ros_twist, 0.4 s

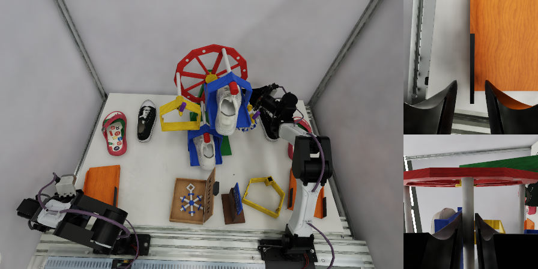R 554 -136 265, 60 79 13, -3 19 -98, 14. L 122 498 31, 61 10 -78, 17 -99 1, 35. Camera -127 33 931, 57 0 -82, 3 -100 3

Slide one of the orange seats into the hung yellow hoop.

right_twist: {linear: {x: 0.000, y: 0.000, z: 0.000}, angular: {x: 0.00, y: 0.00, z: 0.00}}
right_gripper: {position: 0.000}
left_twist: {linear: {x: 0.000, y: -0.003, z: 0.000}, angular: {x: 0.00, y: -0.02, z: -0.01}}
left_gripper: {position: 0.000}
